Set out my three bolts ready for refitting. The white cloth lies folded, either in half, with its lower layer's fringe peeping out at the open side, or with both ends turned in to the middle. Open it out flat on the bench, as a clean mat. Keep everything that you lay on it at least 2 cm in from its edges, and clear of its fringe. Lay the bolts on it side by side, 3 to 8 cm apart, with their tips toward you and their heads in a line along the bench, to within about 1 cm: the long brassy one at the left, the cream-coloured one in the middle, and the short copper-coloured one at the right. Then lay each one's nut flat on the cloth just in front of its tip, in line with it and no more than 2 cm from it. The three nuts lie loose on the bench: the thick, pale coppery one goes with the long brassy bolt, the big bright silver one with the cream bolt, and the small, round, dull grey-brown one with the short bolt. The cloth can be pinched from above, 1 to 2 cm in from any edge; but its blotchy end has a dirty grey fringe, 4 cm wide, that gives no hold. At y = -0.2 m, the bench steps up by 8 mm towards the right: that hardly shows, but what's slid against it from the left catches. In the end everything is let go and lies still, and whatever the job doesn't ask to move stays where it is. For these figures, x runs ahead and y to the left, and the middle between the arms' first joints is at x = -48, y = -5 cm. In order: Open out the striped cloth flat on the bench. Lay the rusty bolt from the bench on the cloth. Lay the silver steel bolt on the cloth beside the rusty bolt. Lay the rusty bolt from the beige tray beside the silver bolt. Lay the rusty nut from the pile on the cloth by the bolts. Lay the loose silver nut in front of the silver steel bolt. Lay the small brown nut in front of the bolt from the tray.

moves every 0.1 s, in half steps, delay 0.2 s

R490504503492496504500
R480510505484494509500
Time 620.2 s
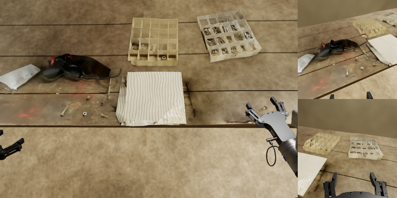C563 R585664329481524595598496521071e569694209 L395669308532558574592499460071e394672191

R468510510479490513500
R461512512475486517500
R461510514475486519500
R463510514473486519500
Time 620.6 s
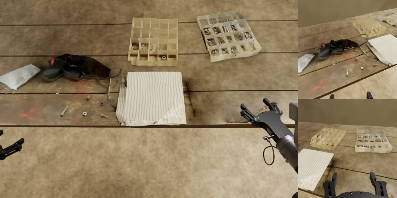C563 R578668330471537589596510527071e574693213 L395669308532558574592499460071e394672191

R463514512477484517500
R480506509482492509500
R482512507474496509500e651410470
R468526506465492512500e648396488
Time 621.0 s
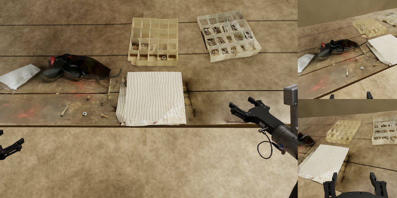C563 R571668332457542580590526534071e585687218 L395669308532558574592499460071e394672191

R456540506455488516500e629392513
R445548511449486519500e606396538
R439548515449486519500e577408560
R437544519457492512500e542436566
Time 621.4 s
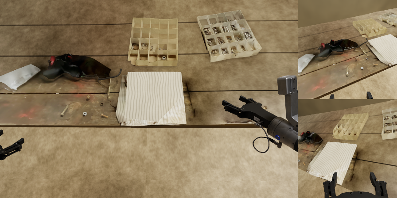C563 R563671334447550569584541535071e601676219 L395669308532558574592499460071e394672191

R441538523468496504500e510466566
R441524521480496503500
R439520521488500499500
R435522522494504492500e492486542
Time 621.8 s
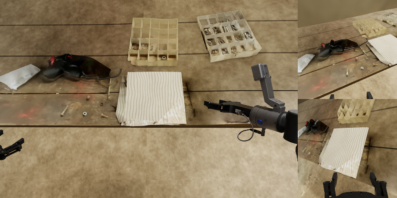C563 R550680337441562552580554526071e607667230 L395669308532558574592499460071e394672191

R431522520495504490500e496480542
R460514510498500492500
R456510510498500492500
R447520517497504488500e484492541
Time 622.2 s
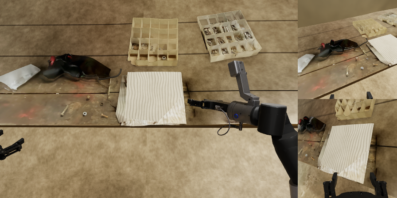C563 R539684341446567551583551522071e604666239 L395669308532558574592499460071e394672191

R427524518497504488500e475492549
R458514510498502492500
R454512510498502494500
R449522519497506488500
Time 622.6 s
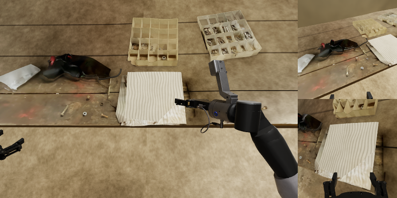C563 R528689343452572550587545518071e600666246 L395669308532558574592499460071e394672191

R427524516497504488500
R453512513498502494500e472498532
R455514512498504494500e470496532
R451520519497508488500
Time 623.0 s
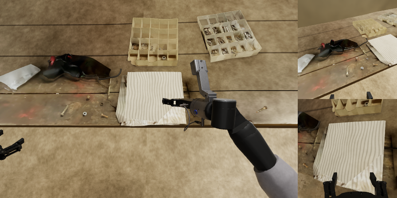C563 R518693346459576550591540514071e591667253 L395669308532558574592499460071e394672191

R429524516497504488500
R453512513500502494500
R455516512498504492500
R449524519497506488500
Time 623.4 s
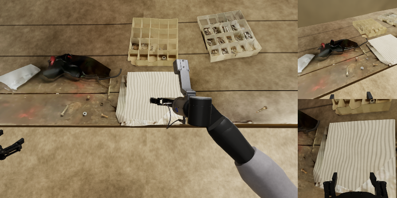C563 R508697349467579551594533510071e582667260 L395669308532558574592499460071e394672191

R427524516497504488500
R454514510498504492500
R454514510498504494500e461482526
R449522519499506490500e448476531
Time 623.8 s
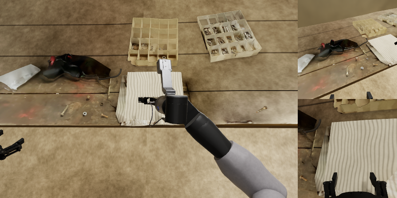C563 R498701352475582551596526505071e571667266 L395669308532558574592499460071e394672191

R439522517499504486500
R456514510500504492500
R464510510500504494500
R468514510498504492500e463476520
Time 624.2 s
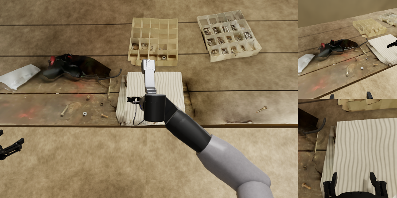C563 R489705355482584551598520501071e561663270 L395669308532558574592499460071e394672191

R466512508498502494500e465470520
R477506511502502494500
R482504509
R482504505500502496500
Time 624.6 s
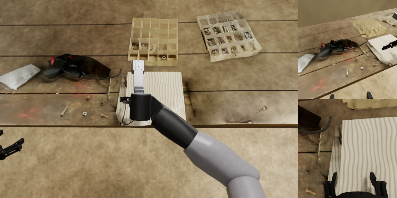C563 R484708357487585551599516498071e554660273 L395669308532558574592499460071e394672191

R486504507e485476513
R486504505e489474515
R492502508502502496500
R490504507
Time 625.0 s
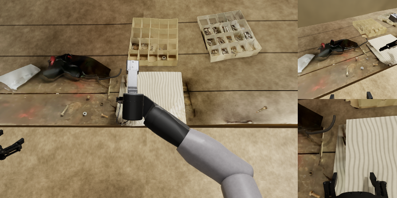C563 R480710358489586550599514497071e550657275 L395669308532558574592499460071e394672191

R490502503
R498500502e496484508
Re500484508
R506496506
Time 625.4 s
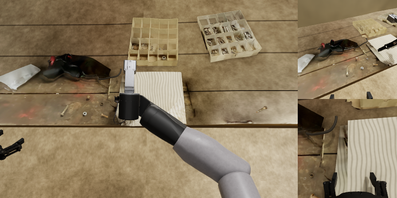C563 R478710357490586550599514497071e549655276 L395669308532558574592499460071e394672191

R502498504
hold
hold
hold
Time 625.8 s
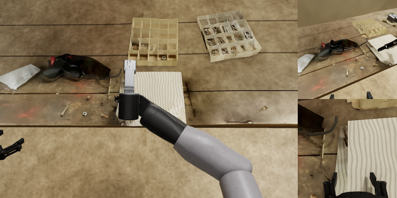C563 R479710358490586551599513497071e549654276 L395669308532558574592499460071e394672191

R502508502500500498460
R502516504500500498460
R500514502500500498463
R502514500500500500482
R502516498498500500493e504490504
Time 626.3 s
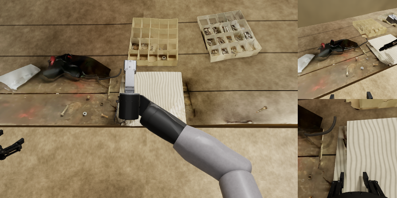C563 R479712359491586551599512496030e549654276 L395669308532558574592499460071e394672191

R504518500e504488506
R506512508
R504512504
R502512502
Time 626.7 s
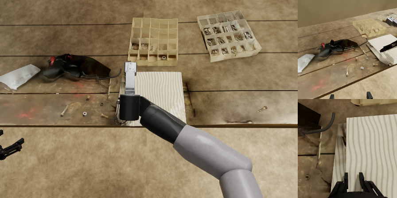C563 R480715359491586550599512496023e549653277 L395669308532558574592499460071e394672191

R500510500
R502508498
R502506496
R500506496
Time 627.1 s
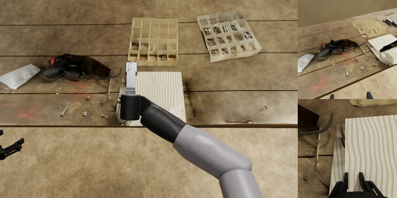C563 R480716360491586550599512496023e548653277 L395669308532558574592499460071e394672191

R500506496
R500506496
R500504498
R500504498
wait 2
R500502498500500500478
R500502498500500500478
R500500500500500500488
R502498500500502500491
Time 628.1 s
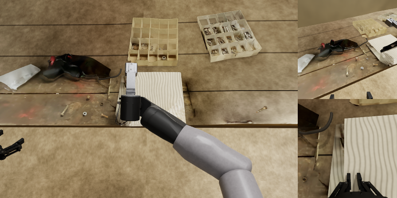C563 R480716359491586550599512496010e548653277 L395669308532558574592499460071e394672191

R502498502500502500492
R500498502502500500491
hold
hold
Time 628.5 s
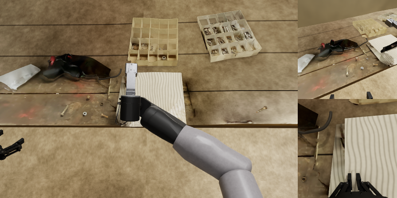C563 R480716359492586550599512496010e549653276 L395669308532558574592499460071e394672191

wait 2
R504480500
R506462500
R508440504500500502492
R508426506
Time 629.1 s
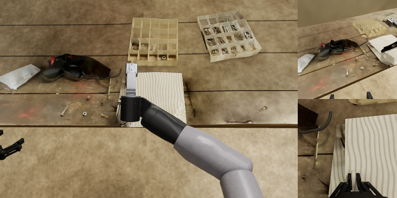C563 R481714359492586550599512496009e550652277 L395669308532558574592499460071e394672191

R506448508
R500476506
R498492502
R498494502
